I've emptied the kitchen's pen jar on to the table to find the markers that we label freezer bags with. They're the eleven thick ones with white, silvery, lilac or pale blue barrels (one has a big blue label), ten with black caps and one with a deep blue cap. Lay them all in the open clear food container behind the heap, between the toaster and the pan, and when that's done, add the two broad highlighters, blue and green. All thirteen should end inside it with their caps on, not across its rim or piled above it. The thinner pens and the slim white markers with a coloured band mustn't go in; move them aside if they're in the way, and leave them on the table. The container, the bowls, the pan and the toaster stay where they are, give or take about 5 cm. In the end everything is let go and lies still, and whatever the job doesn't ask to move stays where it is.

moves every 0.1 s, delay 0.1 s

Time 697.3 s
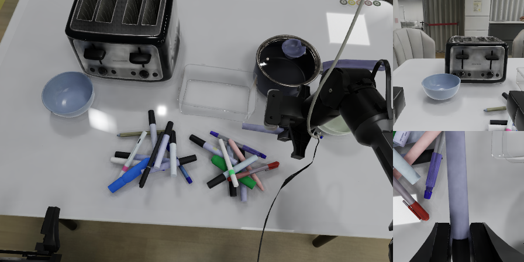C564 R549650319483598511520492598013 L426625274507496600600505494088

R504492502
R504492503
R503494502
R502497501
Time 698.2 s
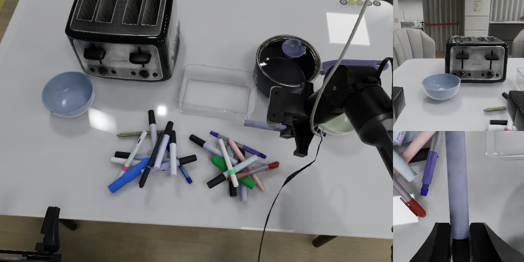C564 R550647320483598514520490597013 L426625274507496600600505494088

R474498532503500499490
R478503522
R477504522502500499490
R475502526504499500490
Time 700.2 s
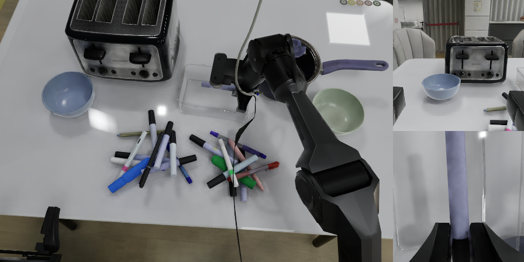C564 R526660354487595527520476595013 L426625274507496600600505494088

R494499506503499501490
R494498506504499501490
R494499505503499500490
R494499505503499500490
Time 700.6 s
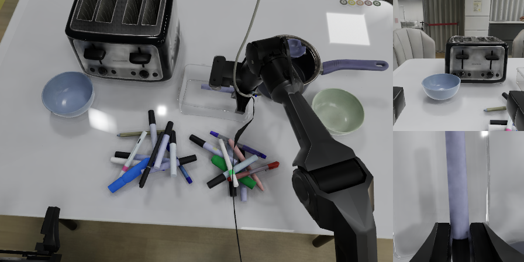C564 R526663355487596526520477595013 L426625274507496600600505494088

R494497505503499501490
R494494504504499501515
R494490504504499501515
R494490504504499501511
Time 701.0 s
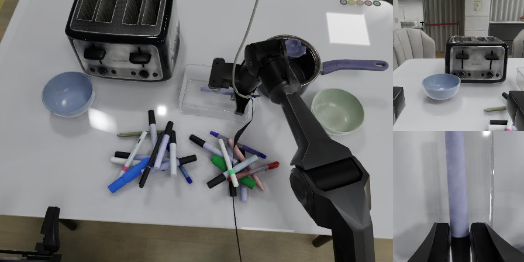C564 R526665355487596525520478596020 L426625274507496600600505494088

R494490504504499501500
R494490504504499501500
R495491503504499501500
R496492503504500501500
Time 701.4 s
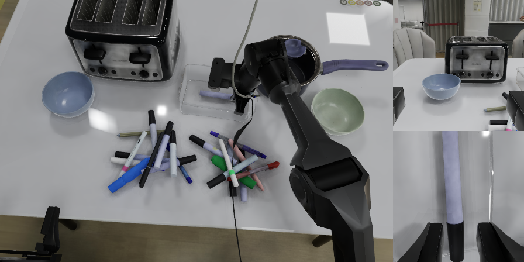C564 R526665355487596525520478595026 L426625274507496600600505494088

R498493503503500500500
R499496501
R500498500
hold
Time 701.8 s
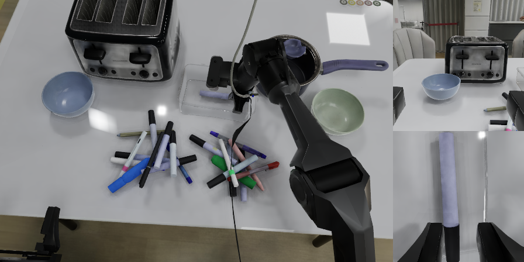C564 R525663356487595528519475595026 L426625274507496600600505494088

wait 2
R501476494502501501500
R502454488503501502500
R497454476501505502500
R493467466497507501500
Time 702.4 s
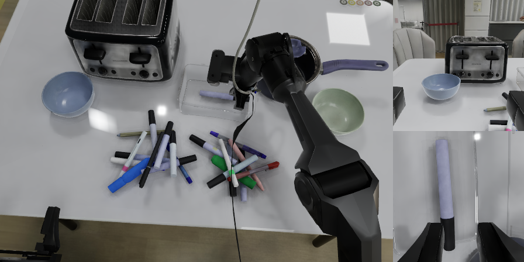C564 R525654355486594532521471594026 L426625274507496600600505494088

R489484461494509501500
R486499459491510500500
R486506458491512500500
R486509458490512499500
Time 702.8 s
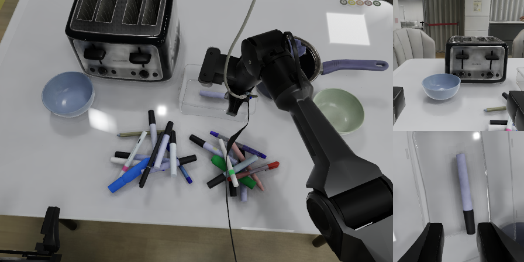C564 R520644343487594530531475592026 L426625274507496600600505494088

R486513458491513499500
R486515458492513499500
R486517458492513499500
R491515473494509499500
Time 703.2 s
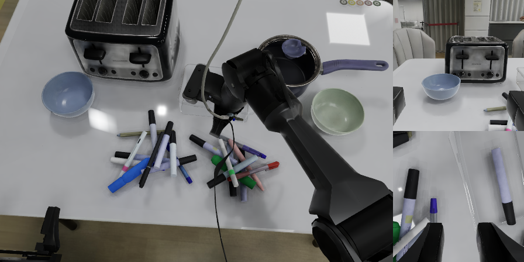C564 R514645329490597524544482588026 L426625274507496600600505494088

R492520479496507499500
R494524481496506498500
R494526481496506498500
R494525482496505498500
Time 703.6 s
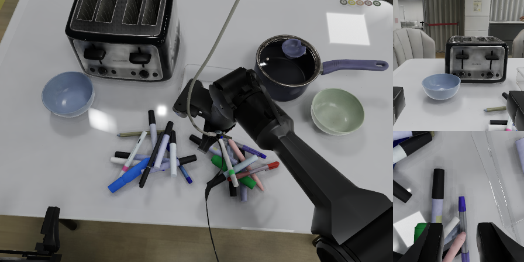C564 R510648321492597522551486585026 L426625274507496600600505494088

R495522485497504498500
R498518490498503498500
R500518495498502498500
R501519498498501497500
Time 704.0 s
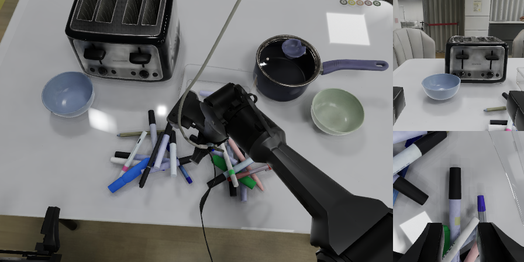C564 R508651316492598521556487582026 L426625274507496600600505494088

R502521499498501497500
R502522498497501497500
R502524498497500497500
R502525498497500497500
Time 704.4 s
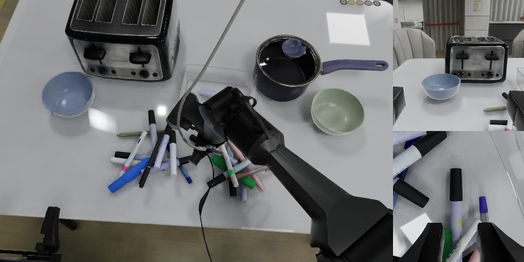C564 R507653316492597522557487581026 L426625274507496600600505494088

R502523498497500496500
R502521498497500496500
R503520498496500496500
R503519499496499496500
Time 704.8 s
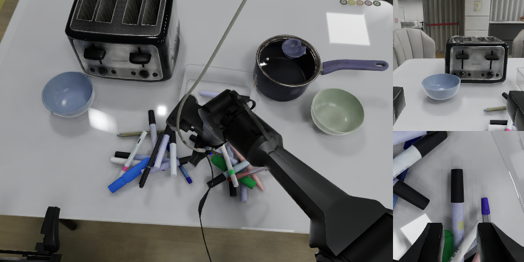C564 R507654316492597522557486581026 L426625274507496600600505494088

R503519499497499496500
R503518499497499497500
R503514499497500497500
R502509499
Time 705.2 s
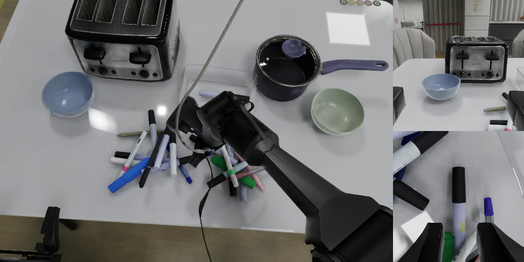C564 R507657316494598520557487581026 L426625274507496600600505494088

R502505499
hold
hold
hold
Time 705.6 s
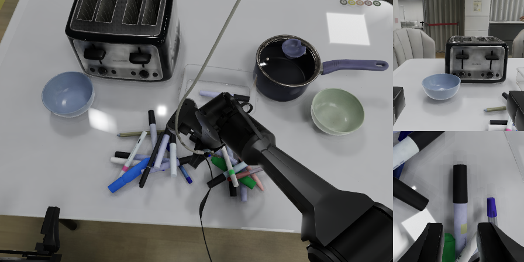C564 R507659316495598519557487581026 L426625274507496600600505494088

R498513503
R495528507500500501500
R494526507
R495525507
R496521507
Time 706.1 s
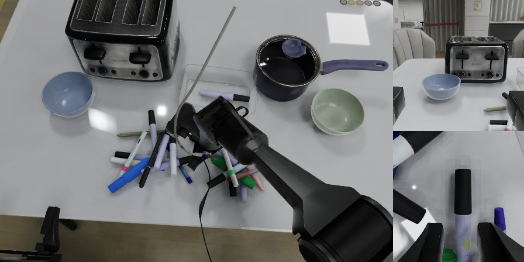C564 R507666317495598518556488582026 L426625274507496600600505494088

R497516506
R499512504
R500507503
R500504503
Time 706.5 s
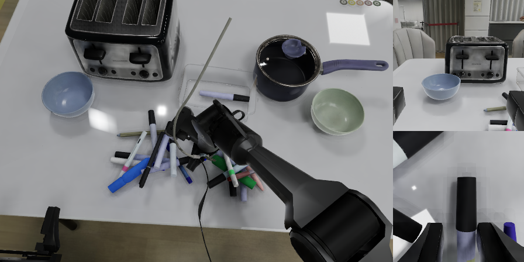C564 R506671318495598518556488582026 L426625274507496600600505494088

R501502503501501500473
R501501503501501500473
R501500502501501501486
R500500502500501501486
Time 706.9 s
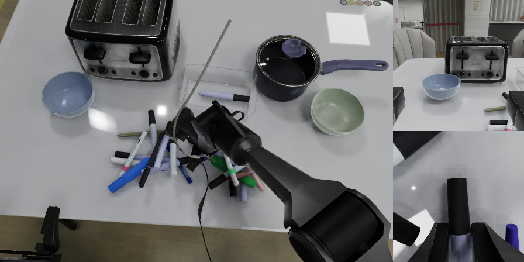C564 R506672318495598518556488582015 L426625274507496600600505494088

R500500502500500501486
R498491503
R495482505
R484479511
R475480516
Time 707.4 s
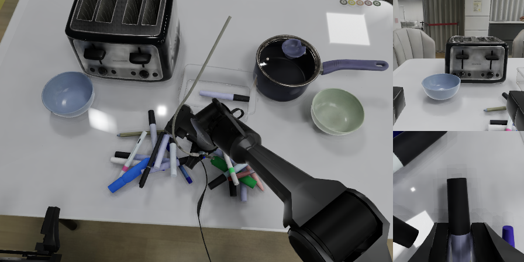C564 R505669320494598520557487581015 L426625274507496600600505494088

R474473513500500501490
R477465508501500501490
R485448501504500504490
R492435498508500507490
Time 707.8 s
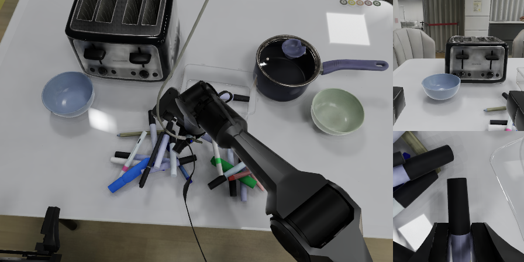C564 R498662326494598521557486581015 L426625274507496600600505494088

R496450496507500506490
R497465497505500504490
R497480497502500502490
R497487497
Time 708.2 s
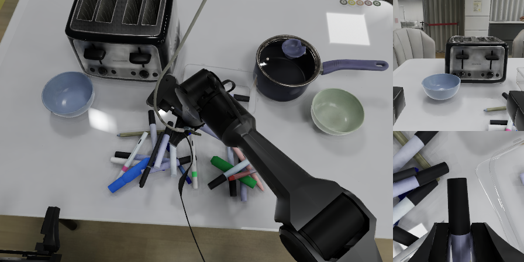C564 R497651327490596526558484580015 L426625274507496600600505494088

R497488498
R497489498
R497490498
R498491499
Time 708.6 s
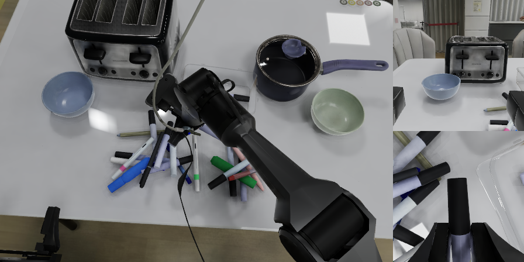C564 R497650326490596526558484580015 L426625274507496600600505494088

R499493500
R500497500
hold
hold
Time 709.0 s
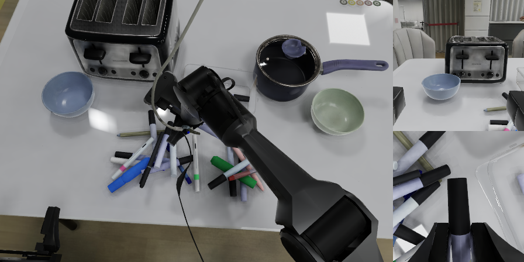C564 R496648326489596527558484580015 L426625274507496600600505494088

hold
hold
R508500513501495500490
R516499525502491500490
R520499532502489500490
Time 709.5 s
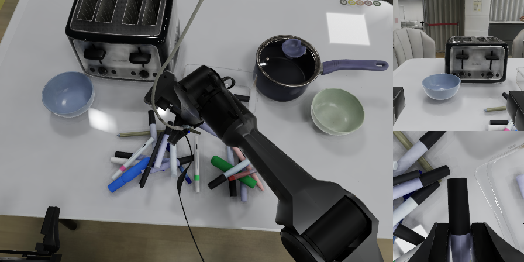C564 R497647327489595528556483581015 L426625274507496600600505494088

R524502537503487500490
R524504537503484500490
R518504529503486501490
R518503529504486501490
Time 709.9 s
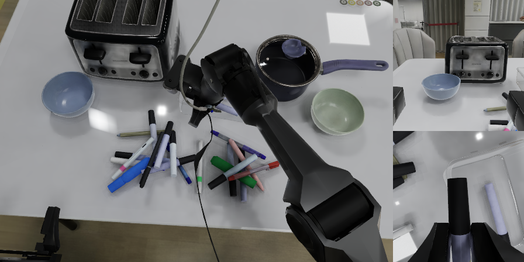C564 R505646339484594530543479588015 L426625274507496600600505494088

R518502532505485501490
R514502528505487502490
R512513527503487501490
R508523526502487501490
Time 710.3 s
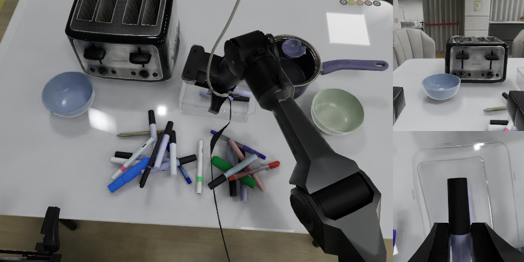C564 R511646348480593532530475592015 L426625274507496600600505494088

R506527525502487501490
R503528517500492501490
R499523512500496502490
R495517509500498503490
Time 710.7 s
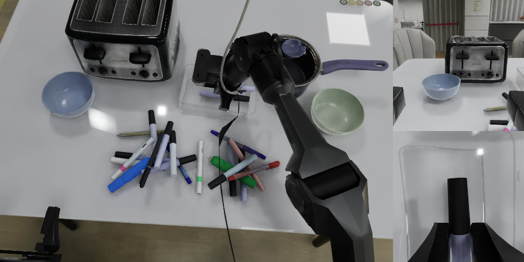C564 R514655354478593529518475595015 L426625274507496600600505494088

R494512508501499503490
R494509507501500503490
R495507507501500503490
R495506507501500503490
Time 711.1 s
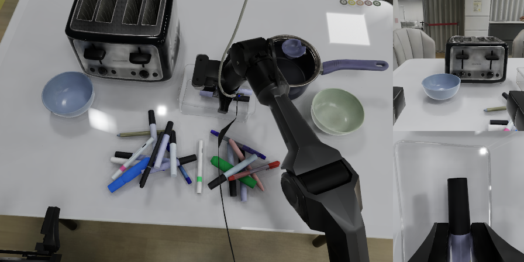C564 R514661355478594528517476595015 L426625274507496600600505494088

R495506506501500503490
R495506505501500503490
R495505505501500503490
R495502505502500503514
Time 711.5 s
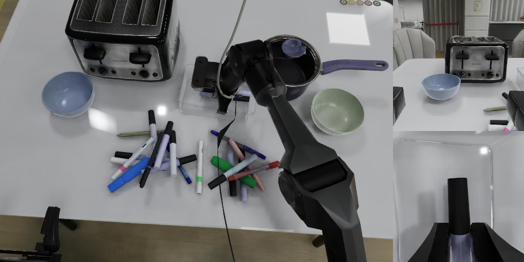C564 R513663356478594527517476596015 L426625274507496600600505494088

R495500504502500503512
R495499503502500503509
R496499502501500503500
R496499502501500503500
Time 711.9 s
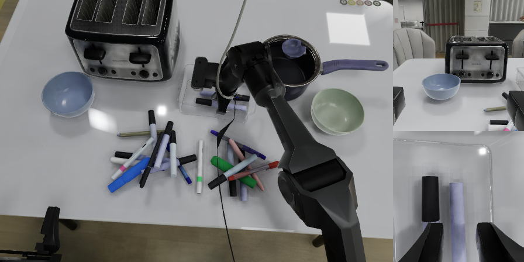C564 R513664356478593528518475595025 L426625274507496600600505494088

R496497502501499503500
R497498501
R498498501
hold
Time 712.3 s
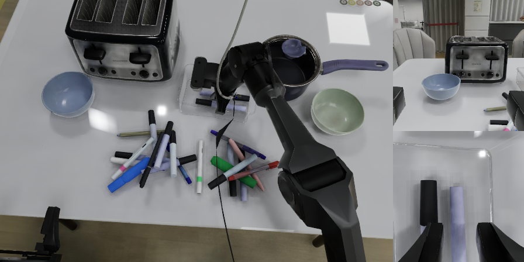C564 R512664356476593528517475595026 L426625274507496600600505494088

R501498501
R501498501
R501498501
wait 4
R503476495502500500500
R506454490504499501500
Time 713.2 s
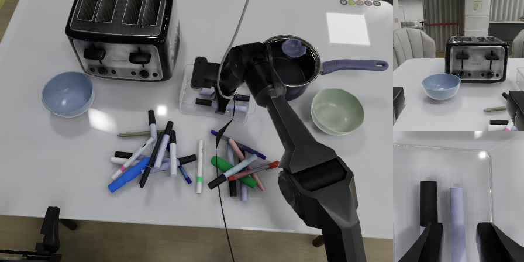C564 R512664356476593529518475595026 L426625274507496600600505494088

R508449474502494497500
R509455459499489492500
R506479450495486489500
R504498449493484487500
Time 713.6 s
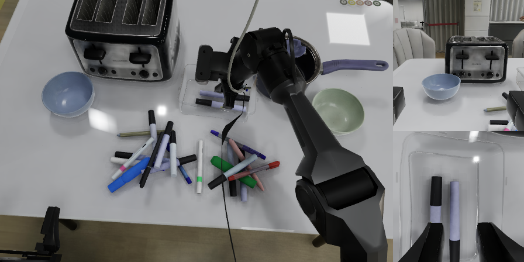C564 R514645350475592531511471595026 L426625274507496600600505494088

R500509455493486488500
R501514456493485488500
R502514454494485488500
R503514459494486488500
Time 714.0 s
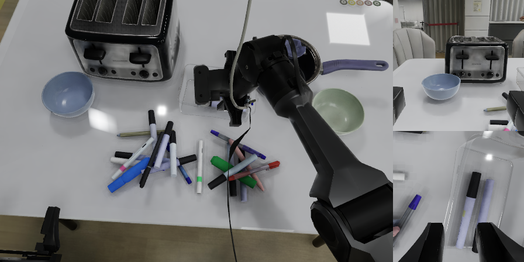C564 R514643335479595523494475597026 L426625274507496600600505494088

R502513459495485489500
R502514457494484489500
R503515460494485489500
R503516459495485489500
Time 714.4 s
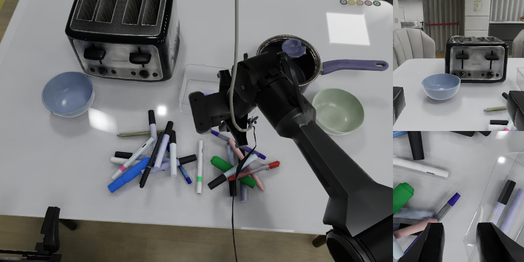C564 R513643322483597517477479595026 L426625274507496600600505494088

R504517456494484489500
R504518455494484489500
R504520459494486490500
R504521464494489491500
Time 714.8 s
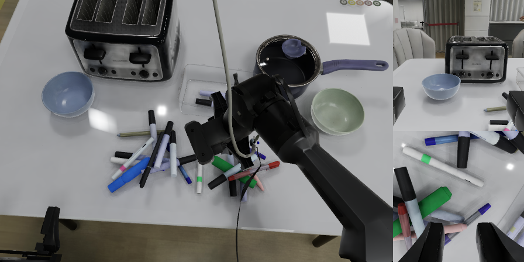C564 R513643309487598512461484590026 L426625274507496600600505494088

R505522469493491491500
R505522474493492491500
R505521478494493491500
R506520483494494492500
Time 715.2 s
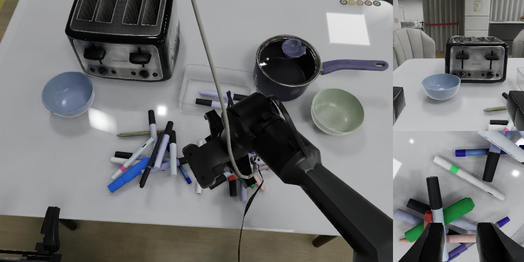C564 R512644300489599508453487587026 L426625274507496600600505494088

R506522487495496492500
R506524490495496492500
R505526490494497492500
R506526491494497492500
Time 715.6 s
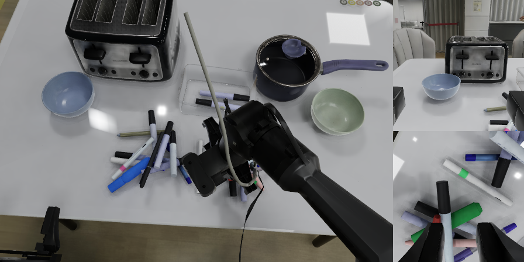C564 R512646298490599507450488586026 L426625274507496600600505494088

R506527491494497492500
R506527491494497492500
R506525491494497492500
R506523492494497492500
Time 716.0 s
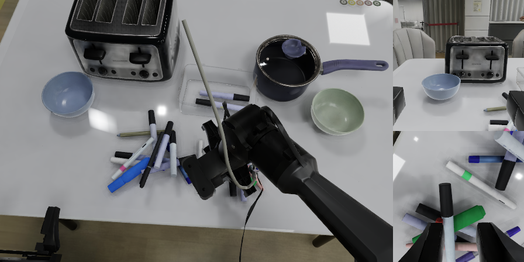C564 R512647297490599507449489585026 L426625274507496600600505494088

R506522493494498492500
R506522493494498492500
R506522493494498492500
R507522493494498492500
R506518494495498493500
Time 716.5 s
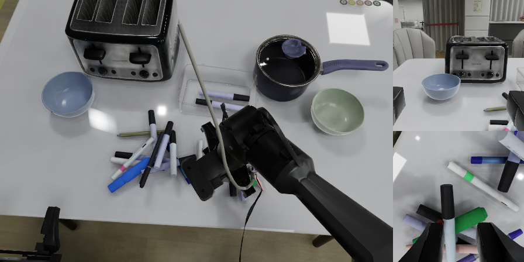C564 R512649297491599506448491585026 L426625274507496600600505494088

R505512495496499495500
R504506496498500497500
R503502497
R502500498
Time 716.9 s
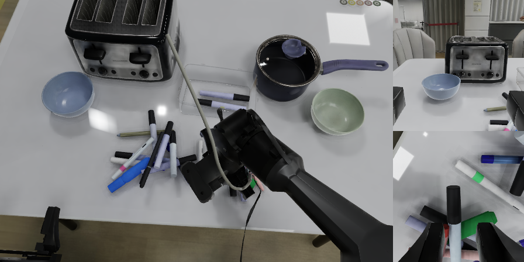C564 R512653296495600503447495584026 L426625274507496600600505494088

hold
hold
hold
hold
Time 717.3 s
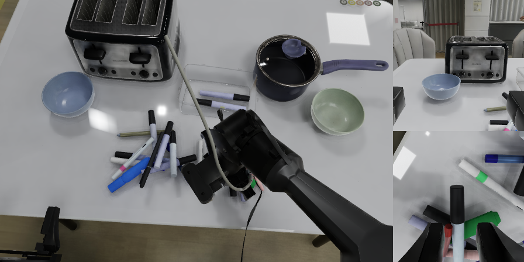C564 R513653295496600502447496584026 L426625274507496600600505494088

R500514500498499499500
R500529499496499498500
R499535500497499498500
R498533502
R497521503
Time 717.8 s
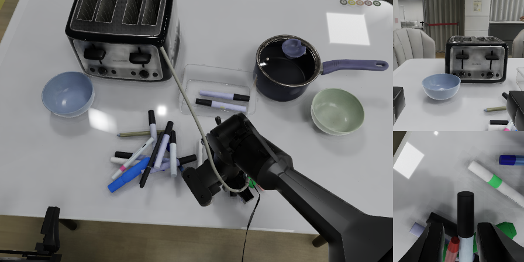C564 R514661294500600497447502585026 L426625274507496600600505494088

R498513503
R498507502
R499505502
R499504502501500501474
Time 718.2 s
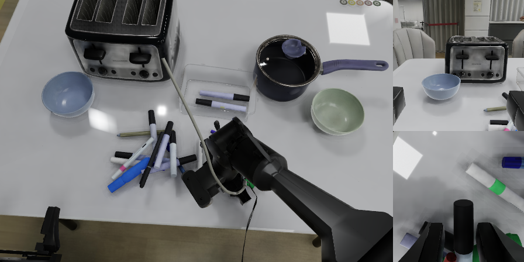C564 R513665294499600498447501584026 L426625274507496600600505494088

R499503502501500501474
R499502502500500501488
R499502501500499501489
R499502502501499501489
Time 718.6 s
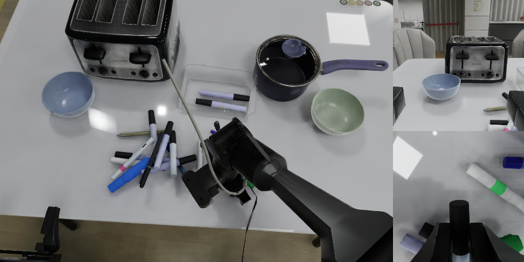C564 R513666294499600498446501584012 L426625274507496600600505494088

R498486501
R499470500501500502490
R499450501504500504490
R500435500507500506490
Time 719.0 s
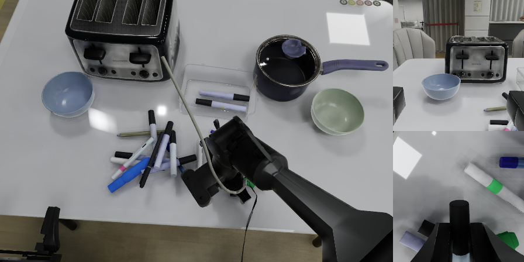C564 R513662295499600499446500584012 L426625274507496600600505494088

R501450499505500504490
R501471498503499502490
R501488499
R500492500
